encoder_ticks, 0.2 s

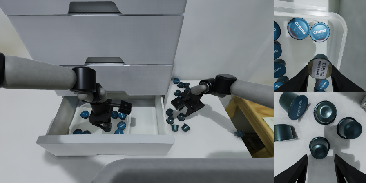R joints -35 56 -52 -105 -21 5 -70, 454 -171 42, -9 18 -98, 89 45 0, 41. L joints -81 57 -100 -114 23 38 -46, 346 183 108, -14 -7 -99, -99 0 14, 34. Torso joints 580. Base. Camera 64 61 589, 70 0 -72, 0 -100 0
1646,2681,1452,854,1815,2106,1254,41,1128,2700,907,747,2311,2483,1529,34,580,0,0,2048

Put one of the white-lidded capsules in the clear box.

1658,2670,1449,865,1803,2106,1262,43,1158,2691,903,762,2304,2473,1554,32,580,0,0,2048
